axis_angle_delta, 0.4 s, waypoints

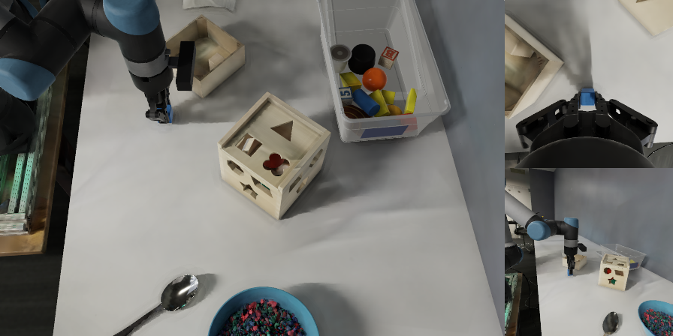R 391 -55 36, 0 1 -100, -9 -100 -1, 26. Camera 542 -604 841, 2 45 -89, 100 -6 -1

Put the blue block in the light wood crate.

position: 0.2 0.1 3.6; rotation: -0.01 -0.03 -1.00 0.7; gripper: 0.0
